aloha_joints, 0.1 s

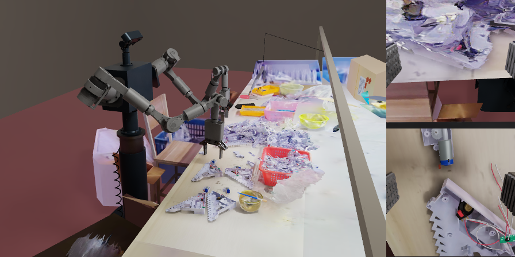R joints -32 108 75 -62 22 109 -35, 438 0 55, -3 3 -100, 99 -17 -3, 81. L joints 43 92 -98 -108 -21 149 -28, 381 436 113, 2 2 -100, -1 -100 -2, 81. Camera 932 -1679 848, -32 88 -34, 94 34 0
[0.753, 1.602, -1.705, -1.889, -0.368, 2.602, -0.488, 1.00, -0.565, 1.878, 1.311, -1.081, 0.384, 1.895, -0.606, 1.00]

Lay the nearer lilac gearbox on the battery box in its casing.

[0.753, 1.602, -1.705, -1.889, -0.368, 2.602, -0.488, 1.00, -0.511, 1.924, 1.236, -1.011, 0.393, 1.851, -0.661, 1.00]
